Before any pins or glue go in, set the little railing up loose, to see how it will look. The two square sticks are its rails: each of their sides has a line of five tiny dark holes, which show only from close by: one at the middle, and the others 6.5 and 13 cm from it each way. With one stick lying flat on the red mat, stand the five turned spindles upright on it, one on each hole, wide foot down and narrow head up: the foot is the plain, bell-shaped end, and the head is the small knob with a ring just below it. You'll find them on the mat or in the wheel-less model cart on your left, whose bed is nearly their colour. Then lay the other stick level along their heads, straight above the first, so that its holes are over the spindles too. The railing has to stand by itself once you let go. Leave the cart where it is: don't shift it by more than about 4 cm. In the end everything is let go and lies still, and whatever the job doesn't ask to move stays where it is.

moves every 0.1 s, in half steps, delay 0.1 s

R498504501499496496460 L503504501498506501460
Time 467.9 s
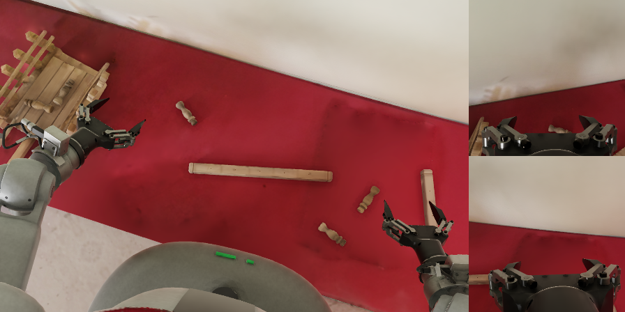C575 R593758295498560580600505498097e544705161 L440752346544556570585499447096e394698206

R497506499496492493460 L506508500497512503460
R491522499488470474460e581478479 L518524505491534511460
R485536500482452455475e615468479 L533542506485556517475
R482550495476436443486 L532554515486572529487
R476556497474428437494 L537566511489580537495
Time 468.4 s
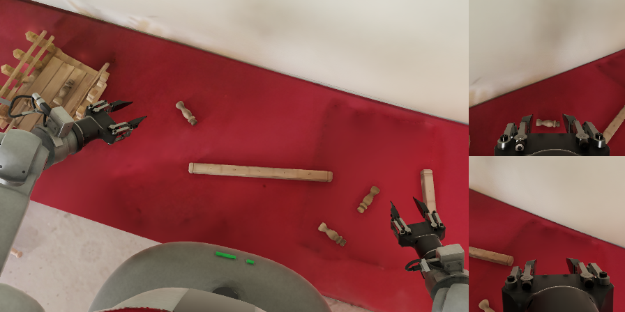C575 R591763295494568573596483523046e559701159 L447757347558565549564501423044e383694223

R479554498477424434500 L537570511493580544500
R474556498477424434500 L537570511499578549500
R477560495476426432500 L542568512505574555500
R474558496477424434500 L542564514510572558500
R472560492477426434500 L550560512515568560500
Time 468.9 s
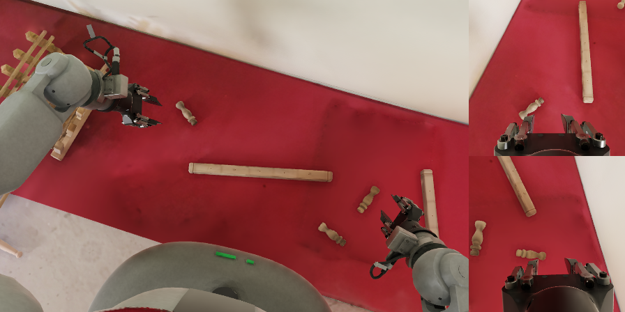C575 R587776296500584555536449578042e587692167 L457774350541591510493514401042e383687265

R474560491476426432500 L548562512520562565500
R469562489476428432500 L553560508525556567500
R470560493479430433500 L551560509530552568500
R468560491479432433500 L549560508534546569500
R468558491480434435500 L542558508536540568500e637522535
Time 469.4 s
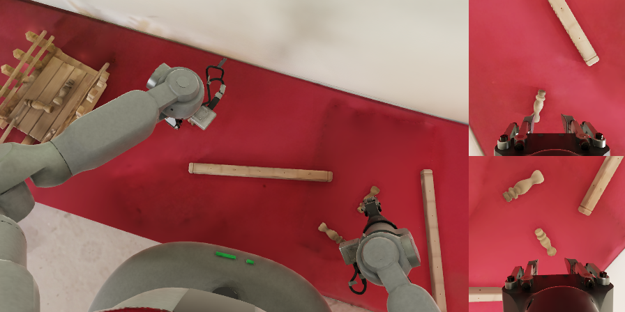C575 R584790296528584546444475579042e596692184 L470790356482594529433510427042e410691286

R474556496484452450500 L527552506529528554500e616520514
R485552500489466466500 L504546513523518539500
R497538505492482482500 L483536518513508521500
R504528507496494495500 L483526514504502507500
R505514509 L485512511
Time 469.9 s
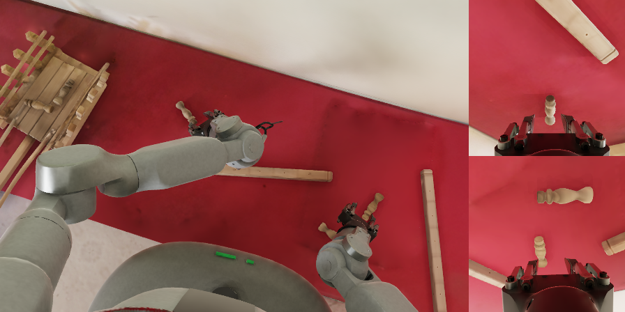C575 R581801297538579548421500562042e593696193 L473800358463579549421501439042e430695288

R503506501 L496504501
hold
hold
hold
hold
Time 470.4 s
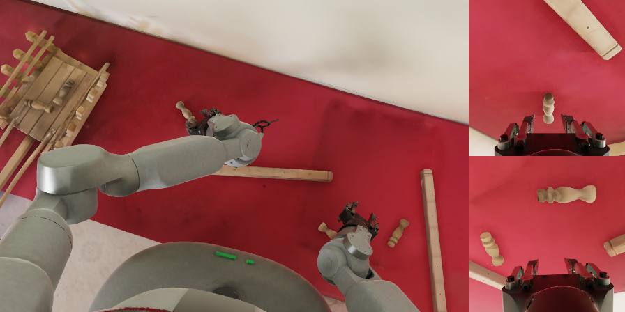C575 R582801297538579548421500562042e593696194 L472801359463579549421501439042e431695288

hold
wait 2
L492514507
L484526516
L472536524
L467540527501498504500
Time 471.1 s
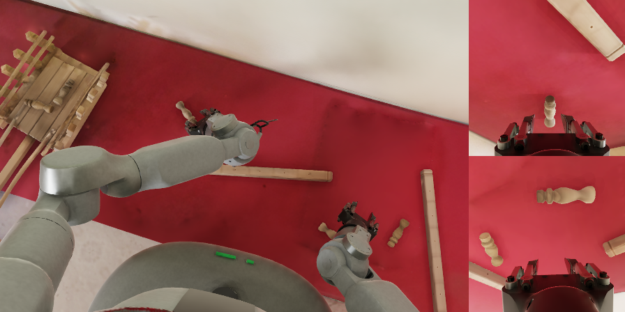C575 R582801297538579548421500562042e593696194 L471804361464579549420501440042e432696287

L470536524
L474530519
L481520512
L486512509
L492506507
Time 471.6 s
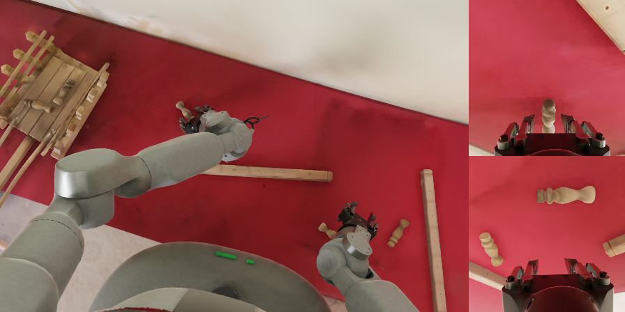C575 R582801297538579548421500562042e593696194 L467812365462579549421500439042e438697286

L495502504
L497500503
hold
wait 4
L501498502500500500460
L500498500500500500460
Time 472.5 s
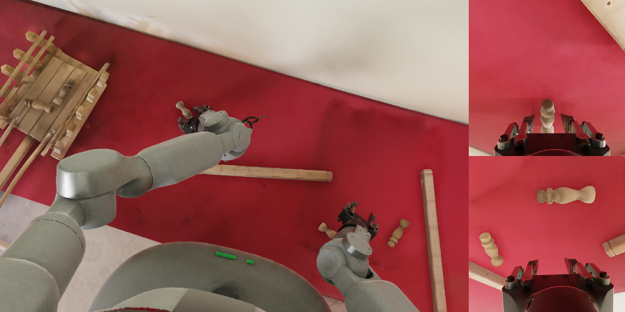C575 R582801297538579548421500562042e593696194 L466812366462578549421500439035e438697286

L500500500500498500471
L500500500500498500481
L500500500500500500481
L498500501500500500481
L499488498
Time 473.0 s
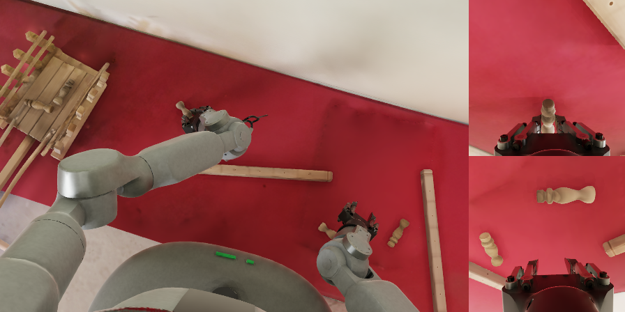C575 R582801297538579548421500562042e593696194 L466812366462579549421500439019e438697286

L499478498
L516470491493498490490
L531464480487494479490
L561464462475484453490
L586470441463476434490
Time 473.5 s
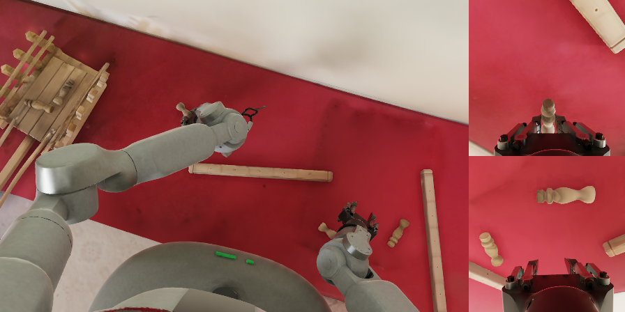C575 R582801297538579548421500562042e593696194 L471806359473589536426505433019e427696286

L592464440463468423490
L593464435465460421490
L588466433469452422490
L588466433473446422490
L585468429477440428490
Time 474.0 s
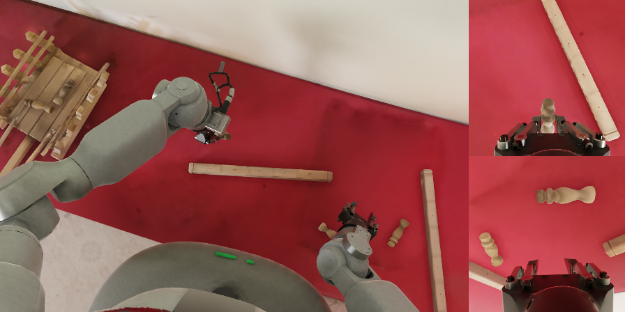C575 R582801297538579548421500562042e593696194 L493799344529595509463519409019e412699275

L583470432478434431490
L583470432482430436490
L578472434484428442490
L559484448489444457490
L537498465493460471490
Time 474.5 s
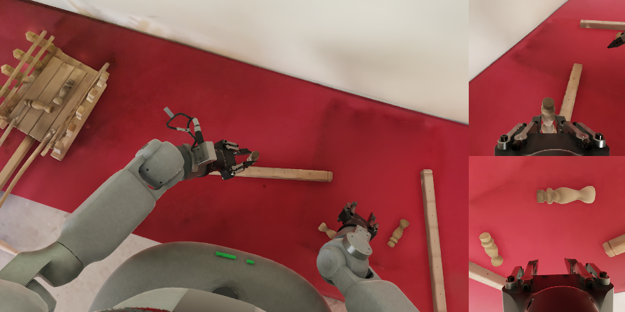C575 R582801297538579548421500562042e593696194 L515792325569566529535504406019e411710240

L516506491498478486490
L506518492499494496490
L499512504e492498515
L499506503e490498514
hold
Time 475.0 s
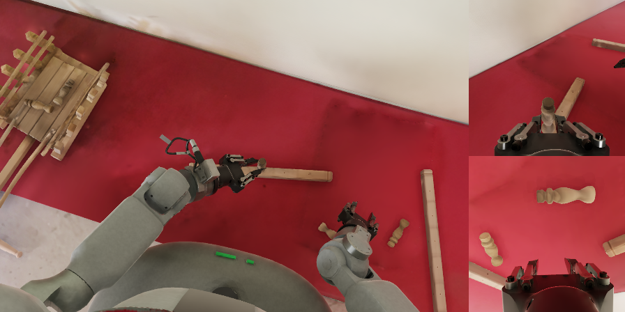C575 R582801297538579548421500562042e593696194 L518793324570562535544500410019e415712231

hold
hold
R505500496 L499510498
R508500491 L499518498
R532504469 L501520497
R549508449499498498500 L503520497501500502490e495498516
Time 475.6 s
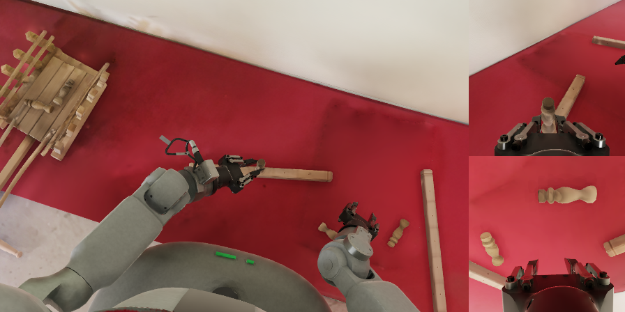C575 R583802296537579549421499561042e595694192 L517796324570562535544501410019e414712232

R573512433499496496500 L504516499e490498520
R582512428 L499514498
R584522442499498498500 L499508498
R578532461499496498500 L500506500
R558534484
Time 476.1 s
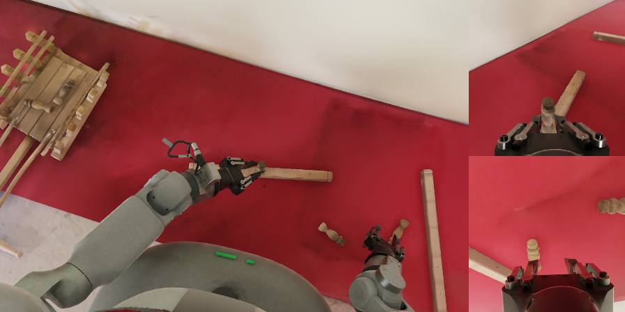C575 R599807283535578551418499557042e601688184 L517799324570562535544501410019e413711235

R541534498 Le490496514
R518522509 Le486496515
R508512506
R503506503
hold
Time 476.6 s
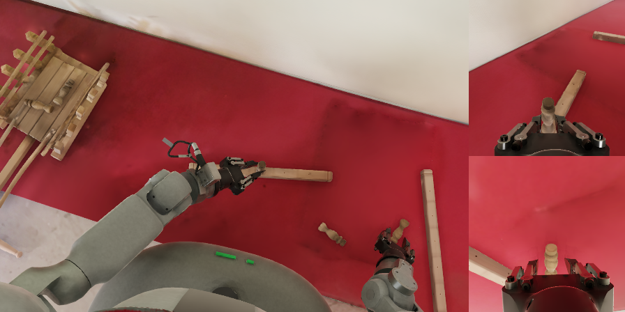C575 R605812283536578551418500557042e600688185 L518799324570562535544502410019e412711236

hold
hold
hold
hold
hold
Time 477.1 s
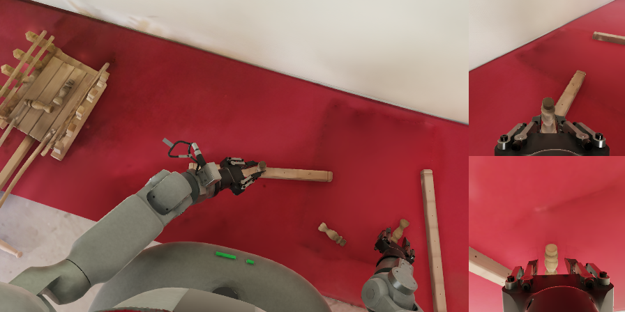C575 R605812283536578551418500558042e600688185 L518799324570562535544501410019e412711236

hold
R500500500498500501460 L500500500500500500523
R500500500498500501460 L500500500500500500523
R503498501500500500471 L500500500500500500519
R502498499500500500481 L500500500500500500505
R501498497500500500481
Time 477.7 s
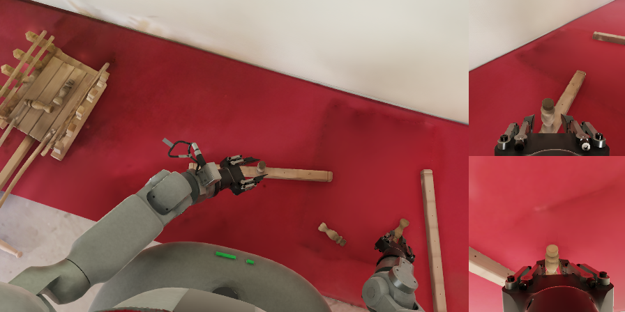C575 R605812283536579550418500558020e600688186 L518799324570562535544501410041e412711236

R501500497500500500481
hold
R499490498 L497490499
R499480498 L495482497
R484470509500510506490 L486442496
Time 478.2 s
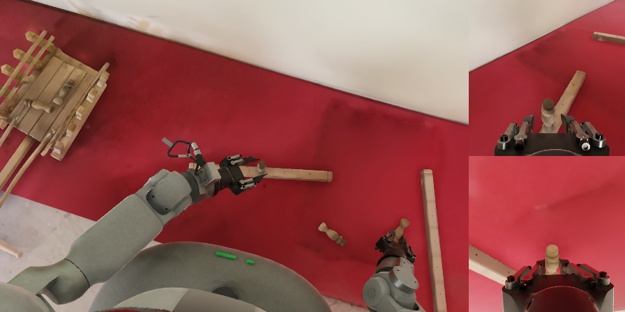C575 R605810283536579550418500558020e600689186 L517797324570562535544502410041e409710236

R467466517500518513490 L478408496
R431466541499536532490 L449388512499496503500
R406474555498554547490 L422386520495494504500
R392468576501562556490 L394420537494492506500
R388468577502564560490 L382454545490488509500
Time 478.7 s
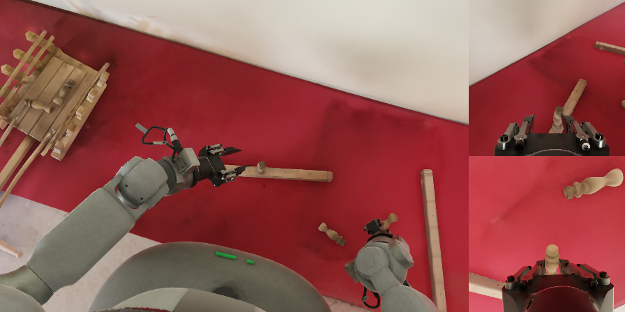C575 R588804290525591534450482585020e595693189 L500776327566567535548499412041e396704233

R389468575501562565490 L373484548487484511500
R389468575503560568490 L373492550487484511500
R399470572503558568490 L371500551487484512500
R398472568501556571490 L369502550487484512500
R398474568504554572490 L369500550487484512500e455464531
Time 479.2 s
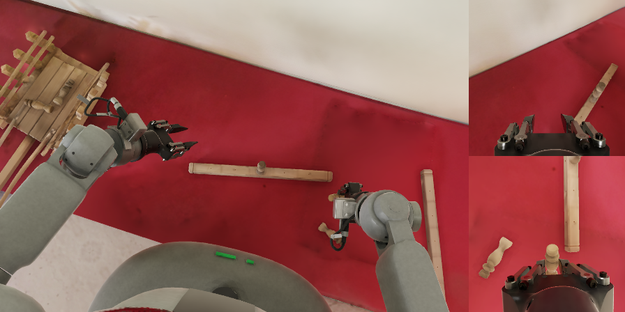C575 R562797305487594530510471595020e581704195 L471774338555576534559494419041e385697236

R400474567504554574490 L368500554487482512500e457462537
R401480558507550575490 L368502554488482514500
R404480555508546573490 L369502550488482514500
R430496537505534557490 L369500550489482512500
R452508528504524541490 L363504550490482514500e449426558
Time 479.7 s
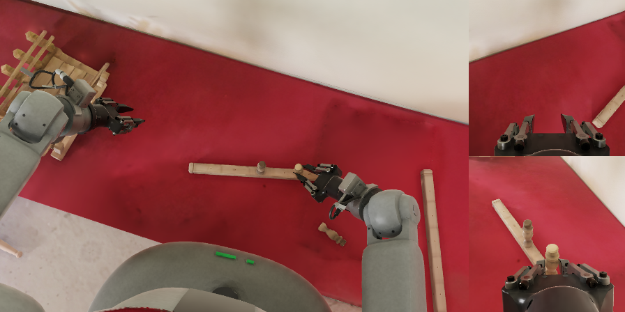C575 R537790321448569550562491578020e563712198 L438773351541585533571492430041e374687246

R478520511500514521490e494502508 L366508546488482514500
R490524501498506507490e514496506 L364506547490482516500
R499516496 L366506546490482516500
R499506498 L365506545490482514500e489448558
L374510546490482514500
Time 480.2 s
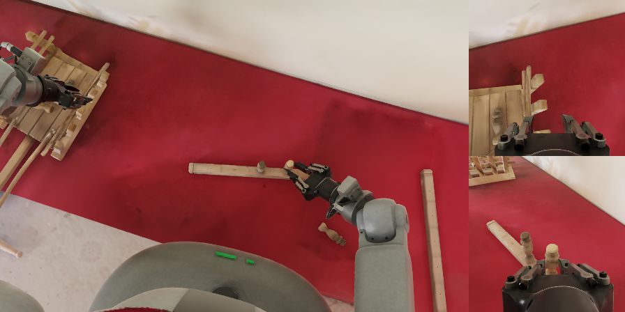C575 R532793323444561555570500572020e561713199 L402774365524592530583496444041e367671261

L383518541492482513500
Re523494501 L425548528494486508500
Re525492500 L457576518495490506500
R501504496 L491568505496496501500e533524532
L496542501e519508521
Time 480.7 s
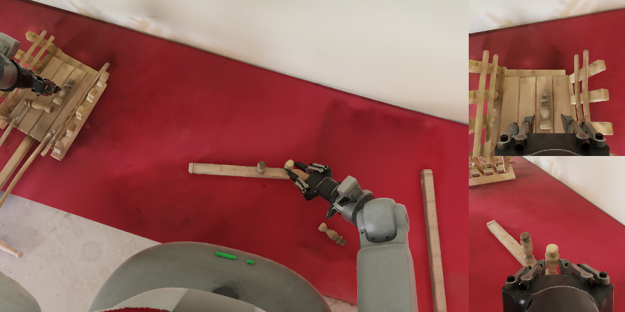C575 R533793323444562555569499572020e563712199 L386785373516595528588499453041e371671271

L492518500
L499510498
L504502499
L504502499
L504502499
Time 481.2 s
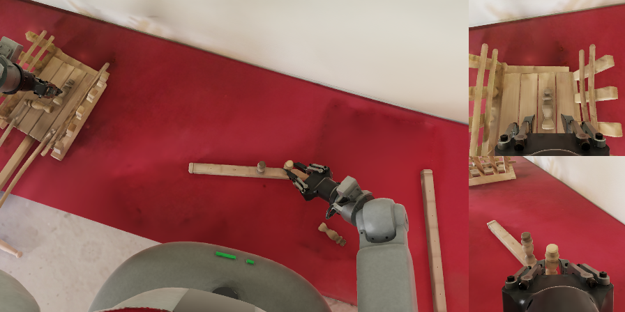C575 R532793323444561555570499572020e563712199 L384787373514595528588500453041e373672273

L504502499
L504502499
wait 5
R500506500 L502516506
R498514501502500499490 L505534509
R497520499 L506546511
